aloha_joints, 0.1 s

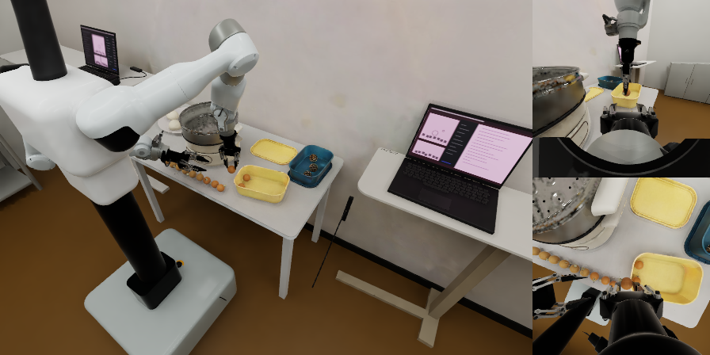R joints 54 60 -122 102 144 -33 21, 426 -181 118, 1 3 -100, 43 -90 -2, 36. L joints 70 -64 2 -107 -6 12 23, 365 -81 126, 49 -81 -31, -86 -52 0, 62. Camera -252 -836 913, 61 42 -68, 57 -82 0
[1.219, -1.109, 0.038, -1.865, -0.103, 0.205, 0.399, 0.69, 0.938, 1.053, -2.122, 1.782, 2.509, -0.581, 0.370, 0.40]

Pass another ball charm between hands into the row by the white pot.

[1.201, -1.164, 0.064, -1.849, -0.072, 0.231, 0.371, 0.70, 0.971, 1.147, -2.158, 1.818, 2.522, -0.554, 0.336, 0.27]
